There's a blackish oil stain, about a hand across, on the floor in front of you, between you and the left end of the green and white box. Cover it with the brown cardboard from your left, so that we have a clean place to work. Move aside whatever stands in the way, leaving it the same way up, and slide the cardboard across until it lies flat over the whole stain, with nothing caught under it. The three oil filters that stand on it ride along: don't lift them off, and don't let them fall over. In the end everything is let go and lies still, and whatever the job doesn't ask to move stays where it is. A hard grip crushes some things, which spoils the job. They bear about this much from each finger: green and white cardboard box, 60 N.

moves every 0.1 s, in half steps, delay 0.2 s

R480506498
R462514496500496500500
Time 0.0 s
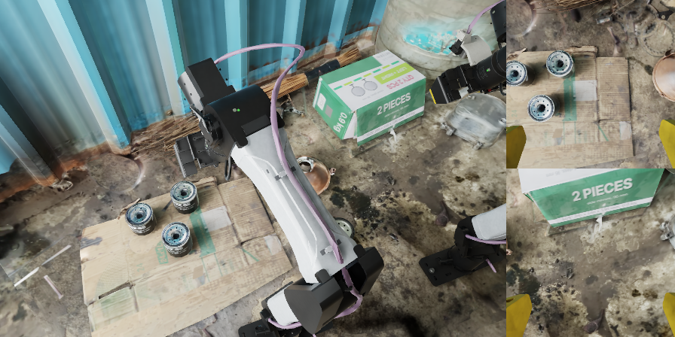C554 R613643405485590542595501532094 L482638357483587545593499537094

R436524492498494500500
R424526489500496500500
R424522489502498500500
R424522491504500500500
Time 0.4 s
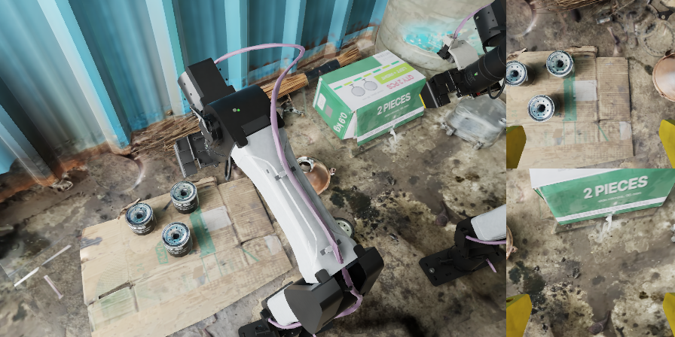C554 R606646404484591539593501536094 L482638357483587545593499537094

R426522493504502500500
R422524495504502500500
R448516500
R446522502500504500500
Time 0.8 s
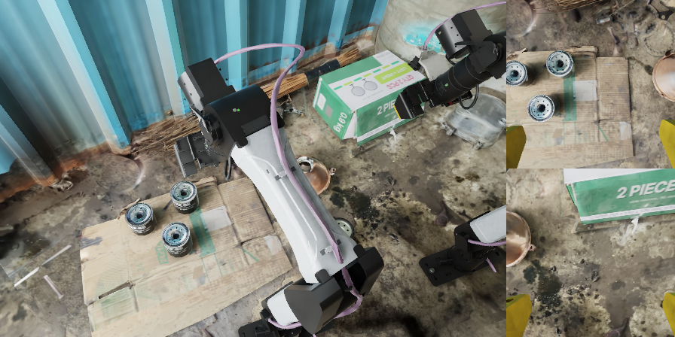C554 R591650401482591538591500541094 L482638357483587545593499537094

R440526502
R422532495500500498500
R442526498
R446528500500502498500
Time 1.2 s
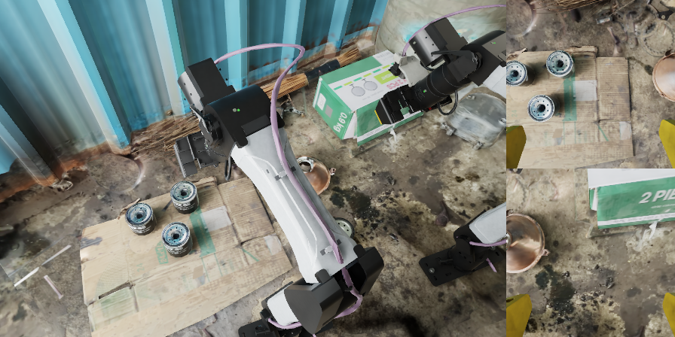C554 R582653400482591538591500542094 L482638357483587545593499537094

R442528500502502498500
R424536493502498498500
R442530496
R446532500500500500500
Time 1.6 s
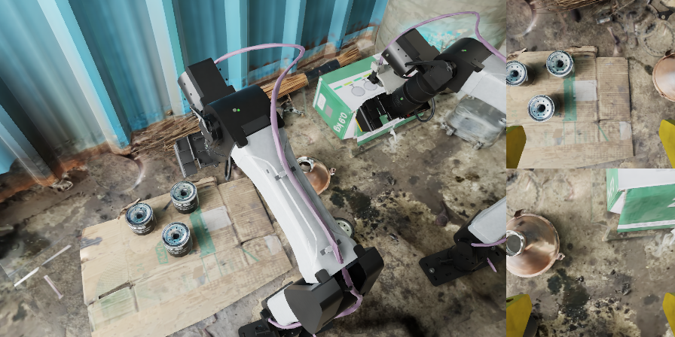C554 R570658399482591537589500545094 L482638357483587545593499537094

R444534500502500500500
R426542495502498498500
R442534496
R444538498500500498500
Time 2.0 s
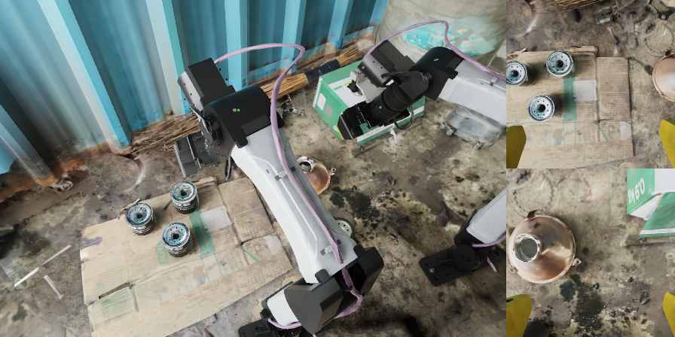C554 R560664398481591536588500547094 L482638357483587545593499537094

R444536500502500500500
R430546498502496500500
R444534498
R448536500
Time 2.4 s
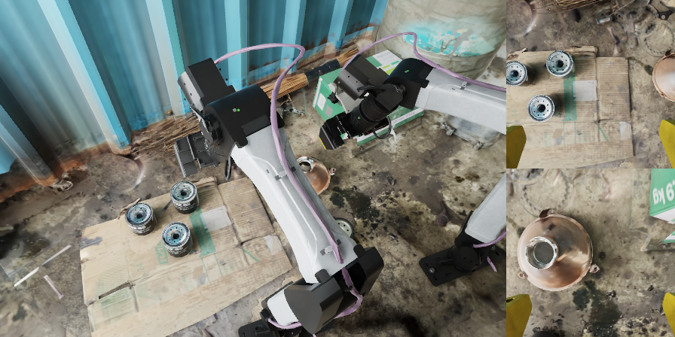C554 R553670397482592534587499549094 L482638357483587545593499537094

R452534500504500502500
R448538498
R452542498502498498500
R466532500
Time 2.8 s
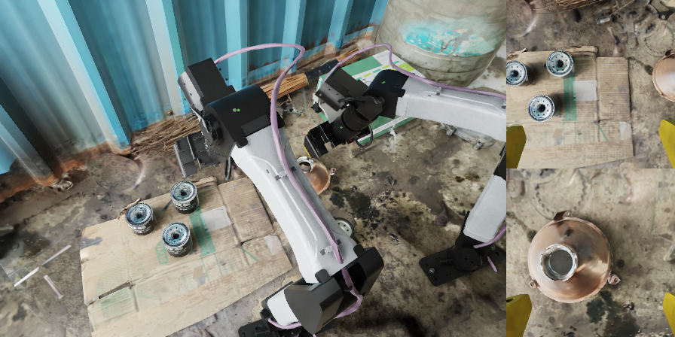C554 R545676396481592534586500551094 L482638357483587545593499537094

R472524502
R476516502
R476514500
R478514500
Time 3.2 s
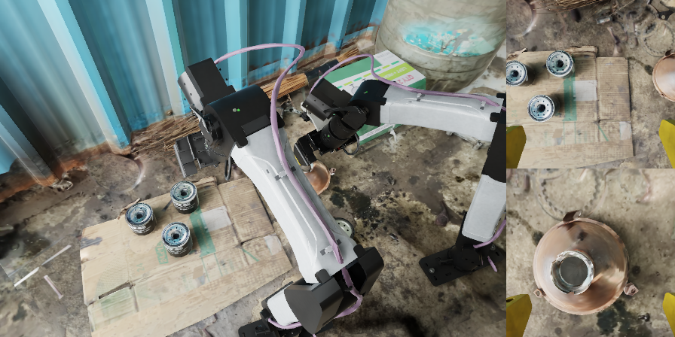C554 R539682395481593533586499552094 L482638357483587545593499537094

R480514500
R482514500
R482514500
R484512500
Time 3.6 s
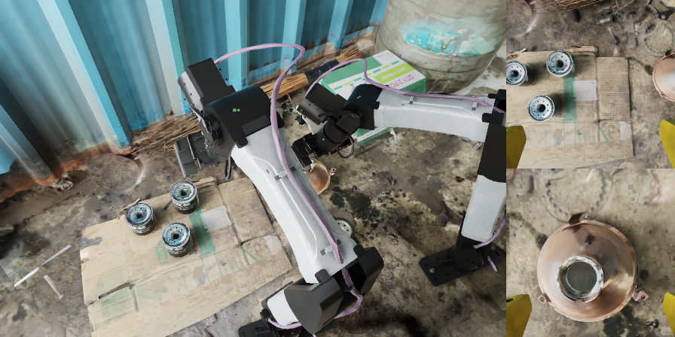C554 R537684395481592533586499552094 L482638357483587545593499537094

R488508500
R492504502
R494502502
R494502502
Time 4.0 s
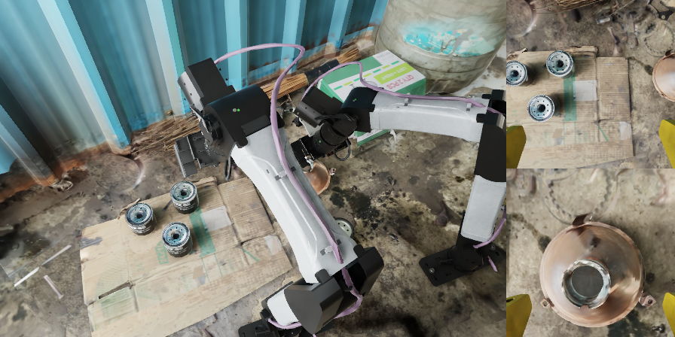C554 R536685395481592533586499552094 L482638357483587545593499537094

R494502500
R494500500
R494496500
R496494502
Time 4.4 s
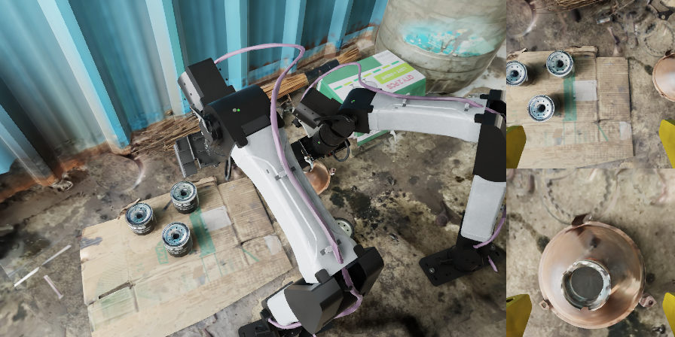C554 R535686394482592534586498552094 L482638357483587545593499537094

R498494502
hold
hold
hold
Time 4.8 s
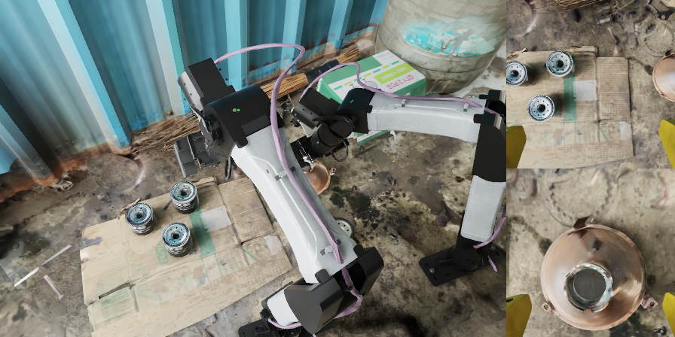C554 R535685395481592535586498551094 L482638357483587545593499537094

R498514500
R494528500
R492548500
R494566498
R500566496
R502556496
R500532498500500502460
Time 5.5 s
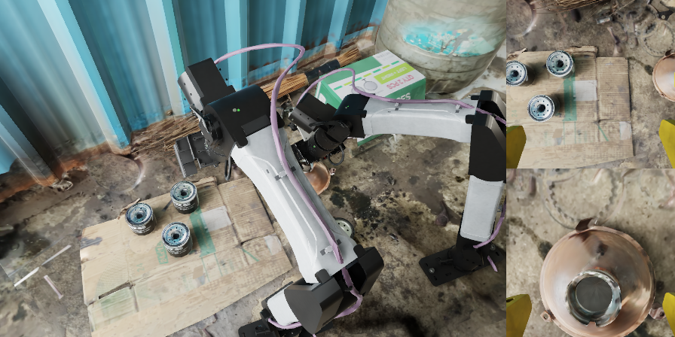C554 R533691395481592535586498551094 L482638357483587545593499537094

R500518498500500502460
R502514498500500500465
R504514496500500500487
R506514496498500498493
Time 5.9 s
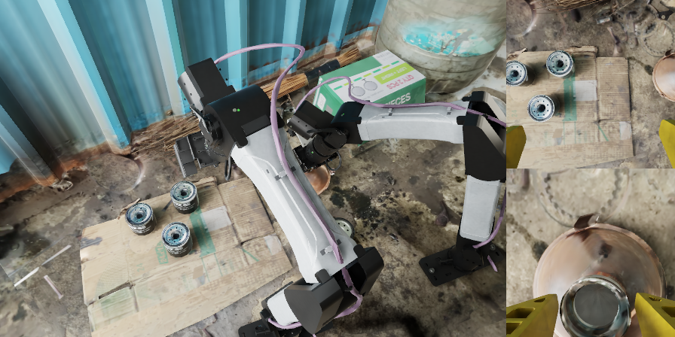C554 R533695395480592535586499551049 L482638357483587545593499537094

R508514496498500498494
R508514494498500498494
R508514494498500498494
R508500494498500498460
R506484494
R506466496
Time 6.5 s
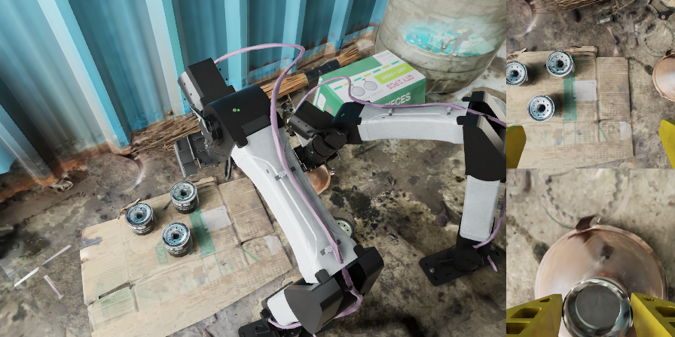C554 R533694395480591535586499551048 L482638357483587545593499537094

R508446496
R504448496
R494450502
R490458504504498508490
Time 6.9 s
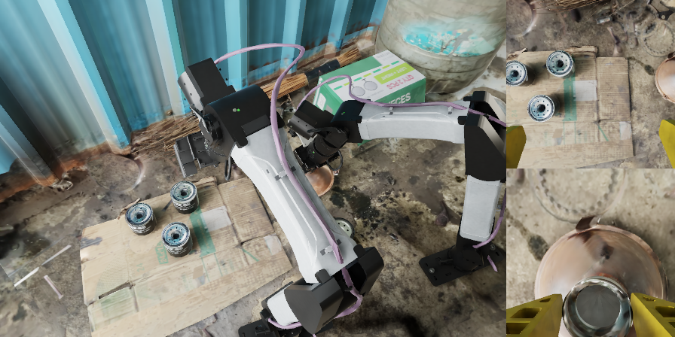C554 R535694394484593533586496551048 L482638357483587545593499537094

R488462506504498508490
R486460506504498510490
R486462506504498510490
R488470506504500510490
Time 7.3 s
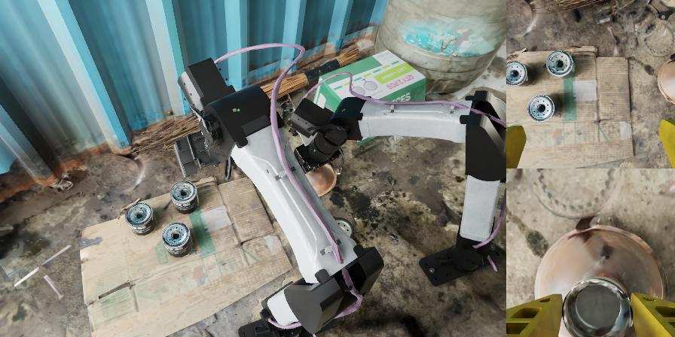C554 R535692394485593533586496551048 L482638357483587545593499537094

R494478502502500506490
R498482500
R498482502
R498484502
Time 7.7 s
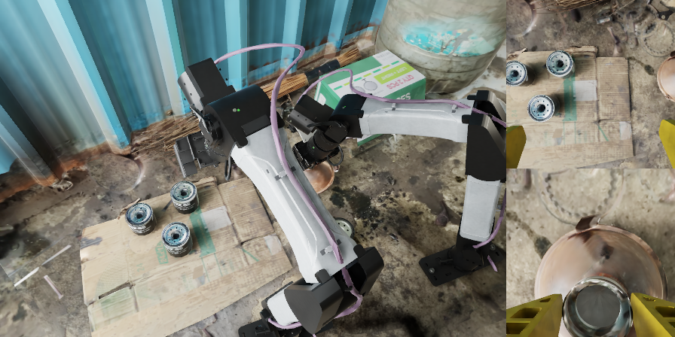C554 R534690395483593533586497551048 L482638357483587545593499537094

R498490502
hold
hold
hold
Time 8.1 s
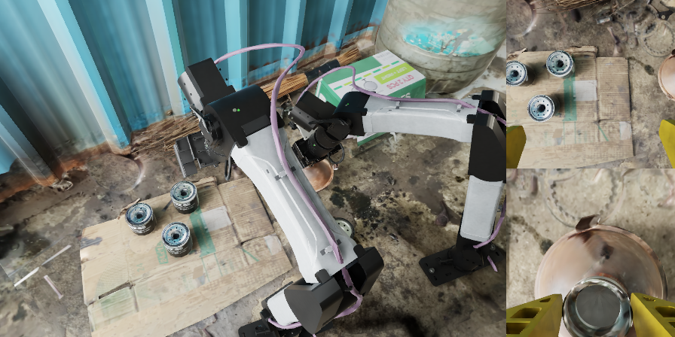C554 R533688395481592534586498551048 L482638357483587545593499537094

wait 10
R520504498500504500490
R538504496500506500490
R566504492500512500490
R586502491500516500490
R582500497502518502490
R582502501502520502490
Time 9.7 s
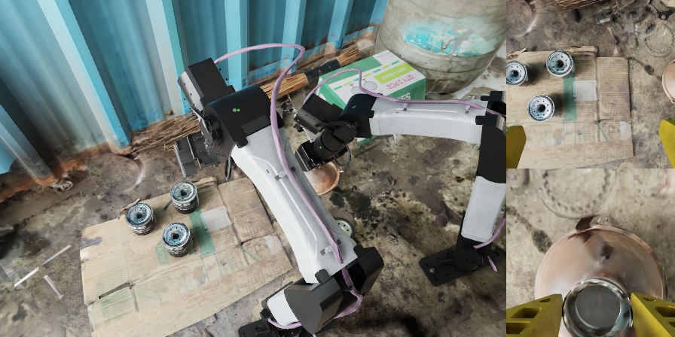C554 R541688392483593534587498549048 L482638357483587545593499537094

R582504501504520502490
R588508499504520500490
R596508499504522498490
R596508499504522498490
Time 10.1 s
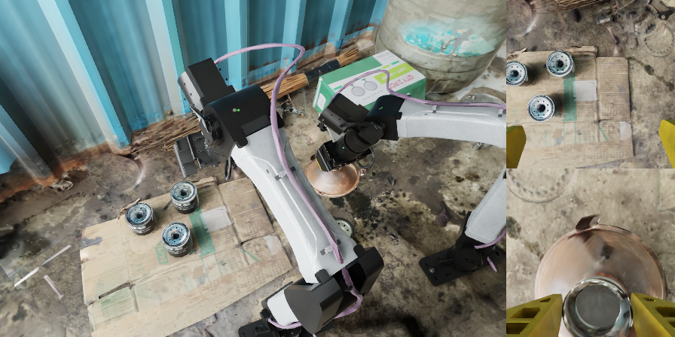C554 R552687391484592535591500542048 L482638357483587545593499537094

R598510501504522496490
R600512499502522496490
R602514497502522494490
R602516495500522494490
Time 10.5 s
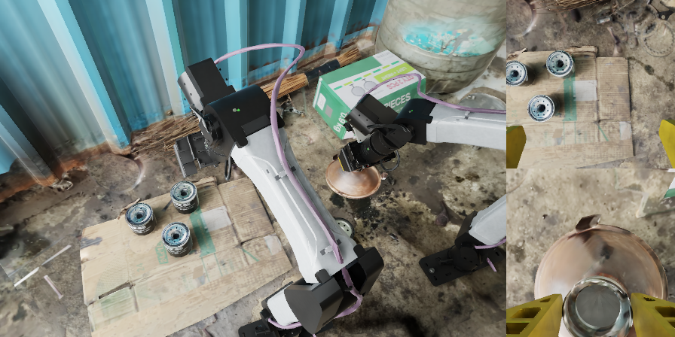C554 R568686390486592537595501532048 L482638357483587545593499537094

R604518491500522492490
R604518491498520492490
R604520487498520492490
R602520487496518490490
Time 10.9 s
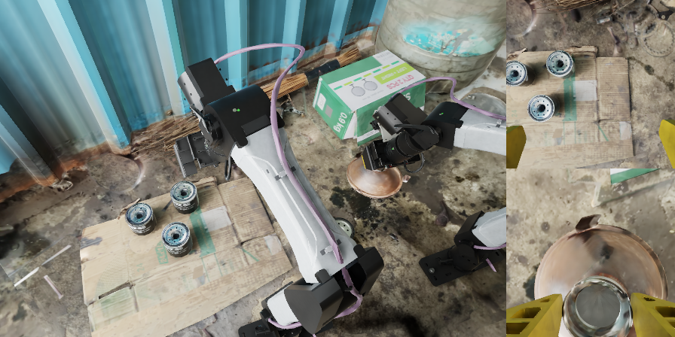C554 R583686390490591540598502520048 L482638357483587545593499537094

R600522483496516490490
R598522483494514492490
R596524481492512492490
R594524481492512494490
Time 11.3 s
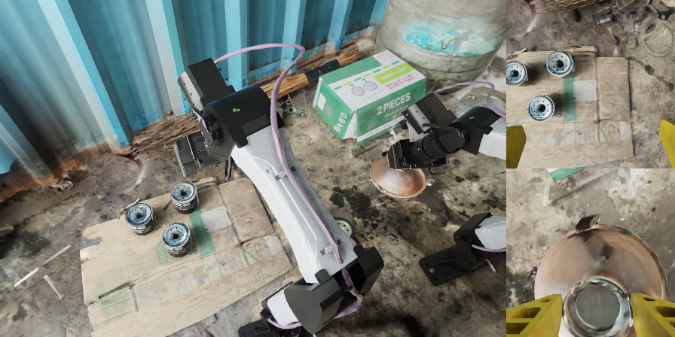C554 R597685389495590543600502509048 L482638357483587545593499537094

R590524479490510494490
R588524479490508494490
R586524479490506496490
R582526479490506496490
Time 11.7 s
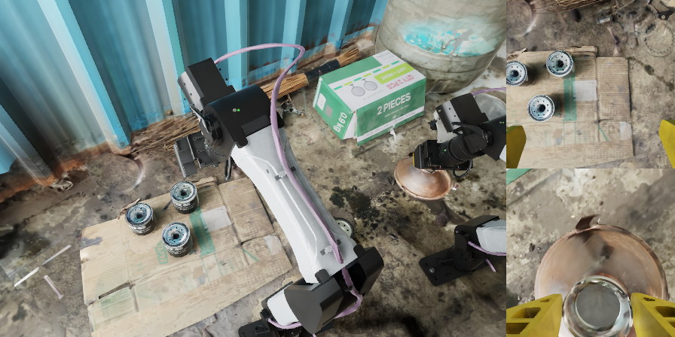C554 R613685388501590543600501496048 L482638357483587545593499537094

R580526481490498498490
R576524483490490498490
R570524484490486500490
R540522488492482502490
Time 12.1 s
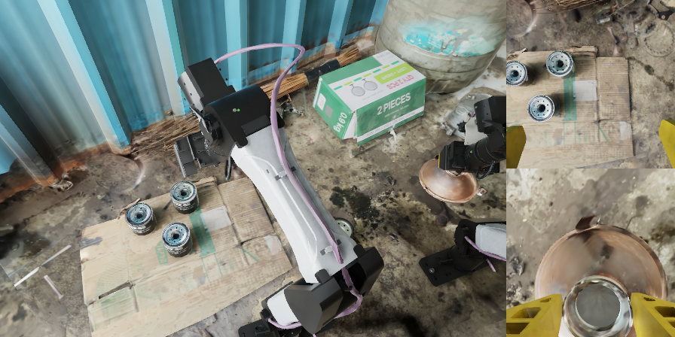C554 R629685386507590542599499485048 L482638357483587545593499537094

R522534492494478504490
R512542496494478506490
R514548498494484508490
R516544502496488506490
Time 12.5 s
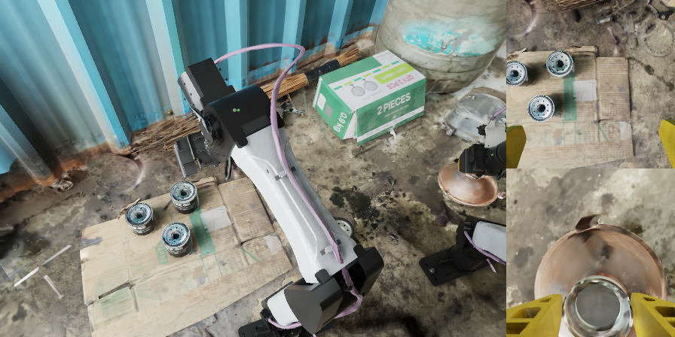C554 R639686383508591540599497486048 L482638357483587545593499537094

R512536508500488504490
R504528512502488504490
R498530510502490506490
R494532510500492506490
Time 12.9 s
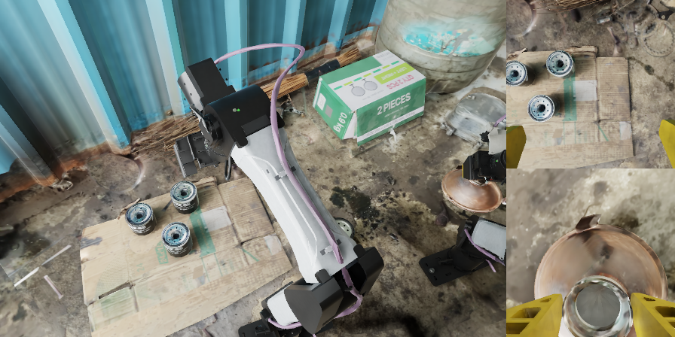C554 R643690382508592539599497488048 L482638357483587545593499537094

R492538506500494508490
R492538506498494508490
R492536506500494508490
R494528508500496506490
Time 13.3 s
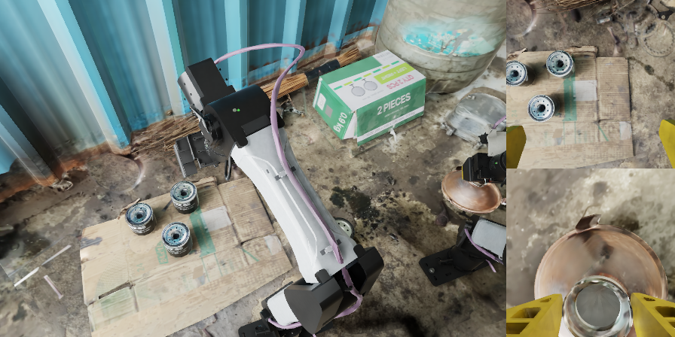C554 R643692383507592539599497489048 L482638357483587545593499537094

R494524508500496506490
R494520506500496506490
R492520504500496506490
R492520504498496508490
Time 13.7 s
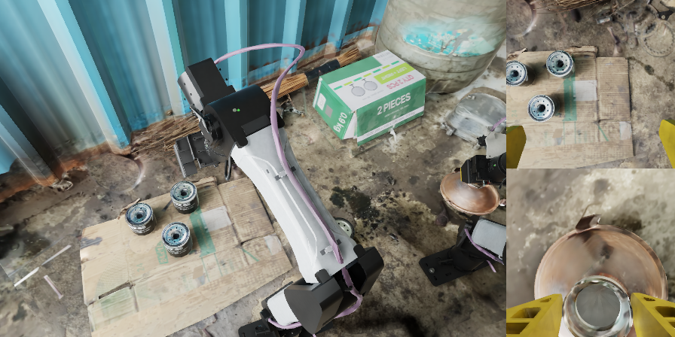C554 R643694383507592540599497490048 L482638357483587545593499537094

R492520502498496508490
R492516502498496506490
R492512500
R494512496
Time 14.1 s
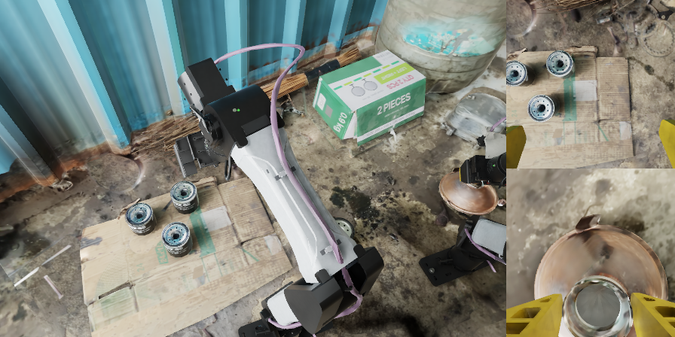C554 R643695384505591540600498491048 L482638357483587545593499537094

R494512494
R494512494
R494512494
R494512492494500504490
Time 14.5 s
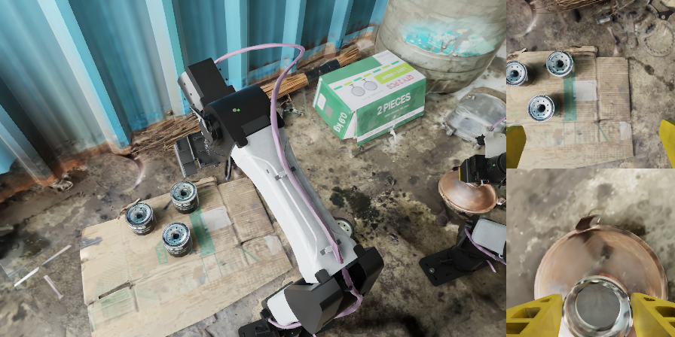C554 R643695385505591541600498492048 L482638357483587545593499537094

R496512490494500504490
R496510492
R494508492496500502540 L506516506498500500500
R494508492496500502540 L510530510496500502500
R496488490496502502540 L518552518494498504494
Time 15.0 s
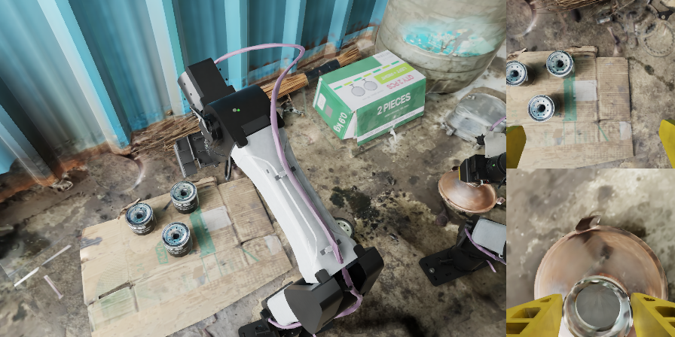C554 R643695385505591542600498492053 L482638357483587545593499536094

R500460492498502500509 L522560522494496506494
R486430490498502500505 L520554524498494508493
R474408490 L512546524500492510500
R470418486 L504530520502492510500
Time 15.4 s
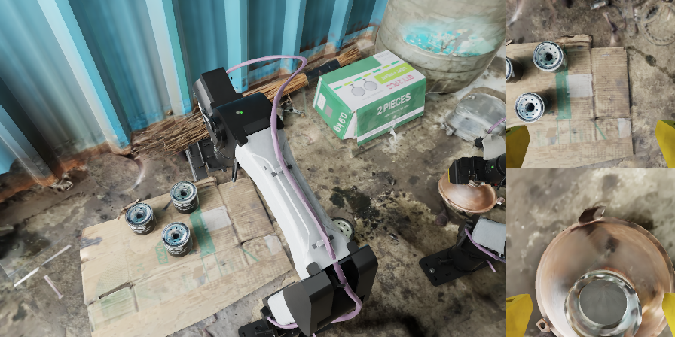C554 R642694384503592539600500492094 L487650360485591539594501534088

R452452468496500498500 L504528520504492510495
R438482454490500498500 L506530518502492510495
R426494447490500498500 L510536518500494508500
R428500446490504498500 L512536518500494508500
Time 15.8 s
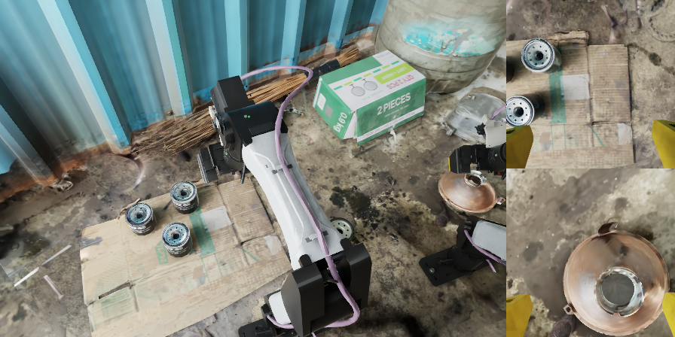C554 R636685384501591542600501497094 L488656363482591536594505534083

R434508444488508496500 L510538520500494508500
R440508448488512494500 L510542520500492506500
R444506452492514494500 L508546520498492506492
R450506456494518492500 L508548522496492506492
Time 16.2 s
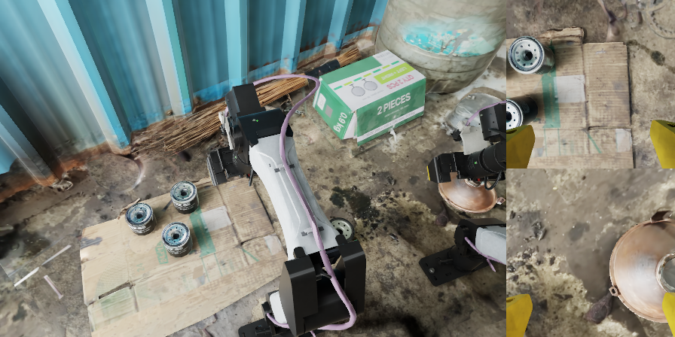C554 R619684378494591541600502509094 L491663365480592535594508534082

R454504460496520492500 L508548522496494506500
R454504466498522490500 L508548520496494508500
R452500472502522490500 L508550518496494508500
R450492478506520492500 L508550518496494508500
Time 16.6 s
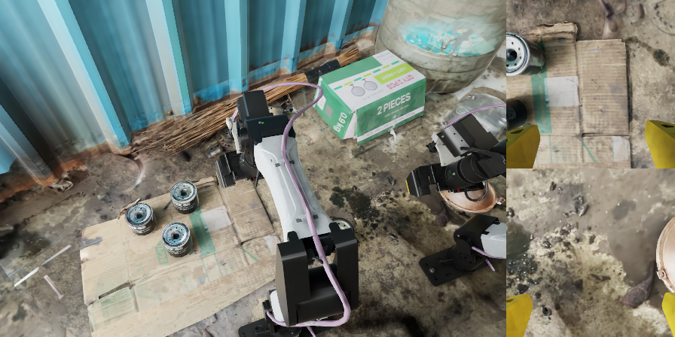C554 R604686369492594534599502516094 L494671369478593531593511535074

R444484484510518496500 L506550516496494506500
R438476490512516500500 L504552514498494506500
R434476490512512502500 L504550512498494508500
R428478490514510504500 L504552512496494508500
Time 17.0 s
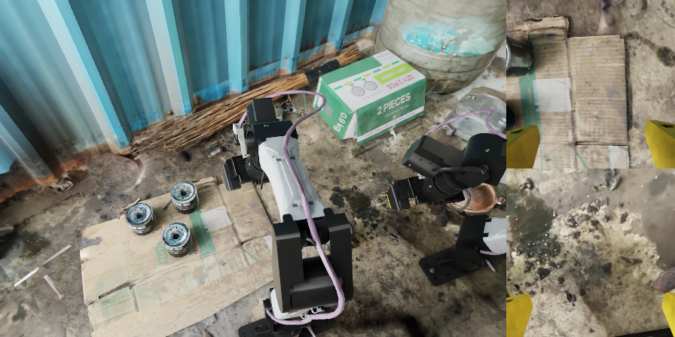C554 R595689363497595530598498517094 L496679371476593528593513534074

R424478489514508504500 L504552512496494508500
R420478489514506504500 L502554510496494508500
R418478489512504504500 L500554506498494506500
R418478489512502506500 L500554506498496506500
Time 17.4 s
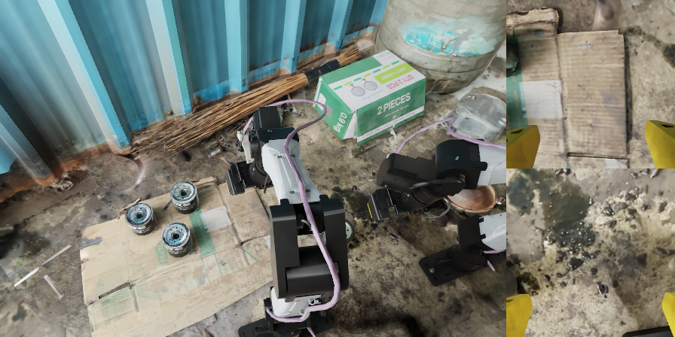C554 R582690358498596529598497519094 L498687373474593525592516535074

R418478487512500506500 L500554506500496506500
R420480487512500504500 L500552506
R426480489512500502500 L498548504
R436480492512500502500 L496540504
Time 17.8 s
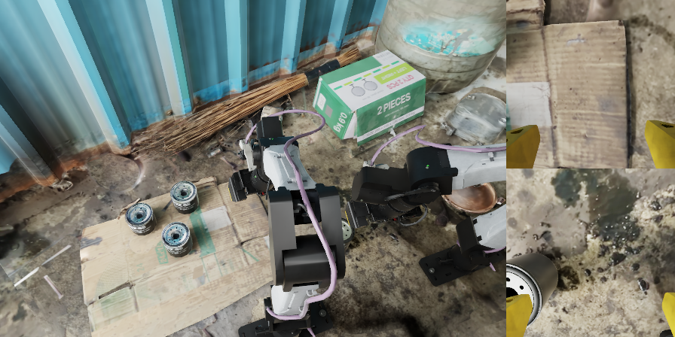C554 R569690353495596529598498522094 L498696373473594523592518535074

R448480496512500502500 L496534504
R464480502512500502500 L496526504
R472480504512502502500 L496520500
R476480504512502500500 L498516500
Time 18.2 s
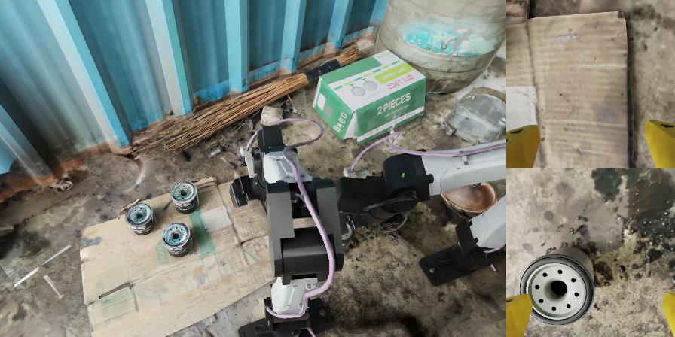C554 R558691349494596528597499524094 L498702374473593523592518535074

R476480504512502500500 L498516496
R478482504512502500500 L498516494
R482482506512504500500 L498518492
R484482506512504500500 L498516492
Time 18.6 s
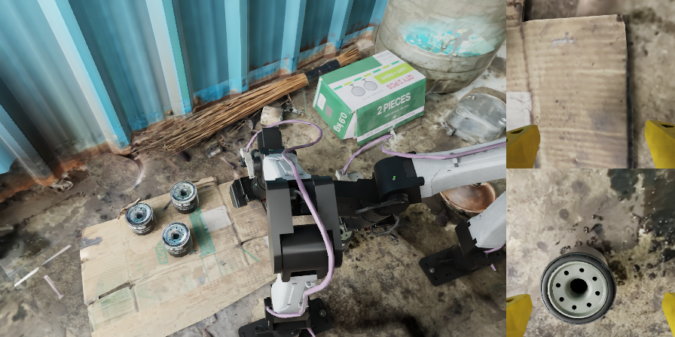C554 R554691348493596528597500524094 L498704374473593525592518536074

R482480506512502500500 L498516492
R486480508512502500500 L498514492
R492480510512502500500 L498510492
R496482510512502498500 L498508492
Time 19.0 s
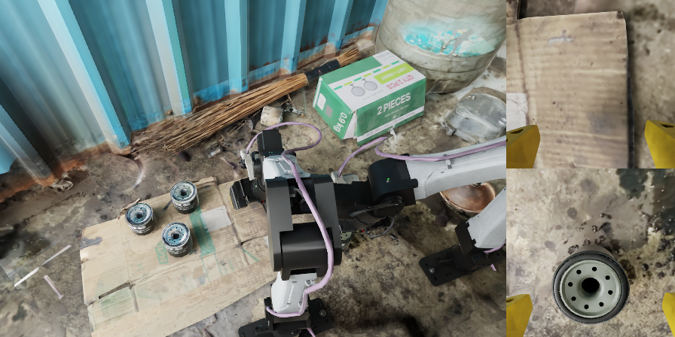C554 R551691347493596528597500524094 L498706375473593525592518536074

R498482512512502498500 L498508492
R498482510512502498500 L498508490
R500480510512502498500 L498508492
R502482510512502498500 L498504494
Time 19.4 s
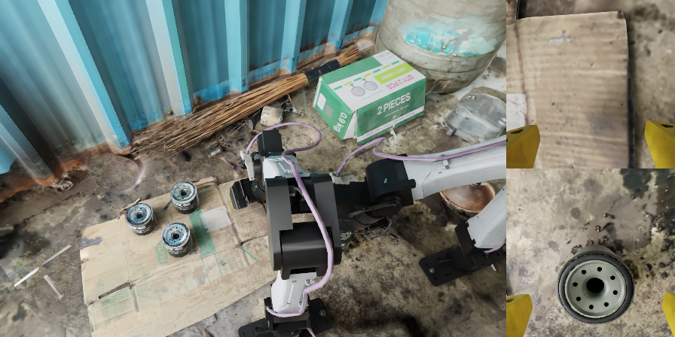C554 R551691347493596528597500524094 L498706374472593525592518536074

R506490510510502498500
R508498508506502496500
R506500504
hold
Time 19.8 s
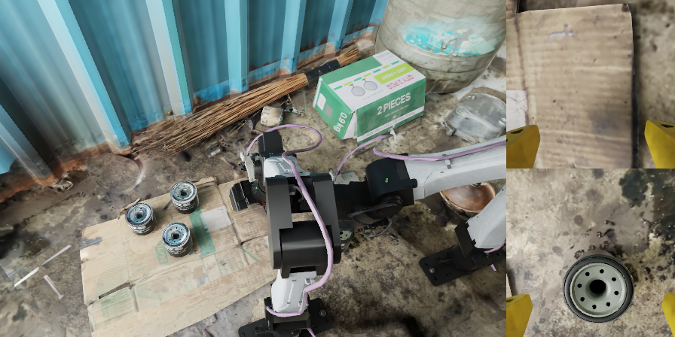C554 R550689348493594533597499523094 L498707374471593524591519536074

hold
hold
hold
R496510496 L502504498
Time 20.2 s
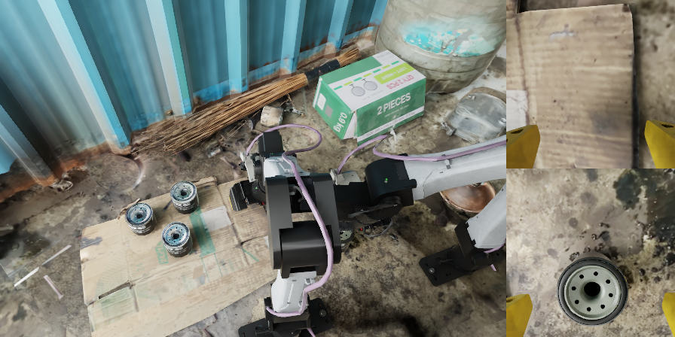C554 R551689348494594534597498523094 L498707374471593524591519536074

R496522492 L502508498
R496544492 L502510498
R498562490 L500512500
R502572494 L500512502
R500570496 L500512504
R496554498 L500512504
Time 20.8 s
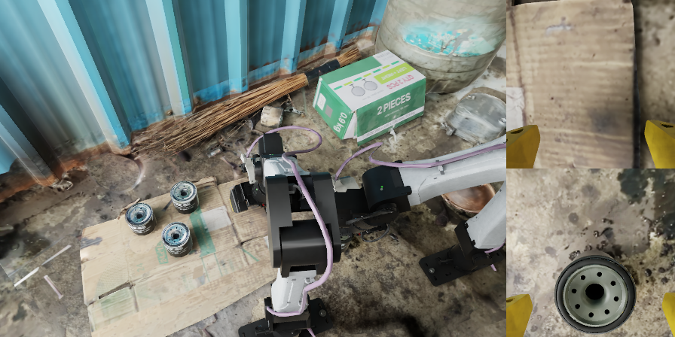C554 R551694347495594534597497523094 L498708373471593522591520536074

R494542498 L500512506
R494526498498500506466 L500508506
R496518500500500504466 L500504506
R502514500500500502481 L500500506
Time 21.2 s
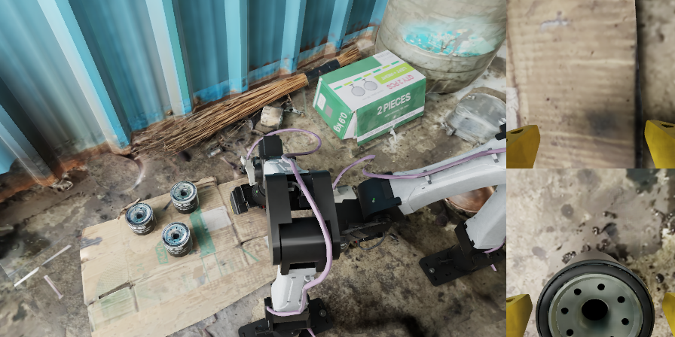C554 R551702347494594534597498523079 L498710373471593522591520536074

R504512498498500500494 L500500506
R504512498498500500494 L500500504
R504512498498500500494
R506500500498500500460
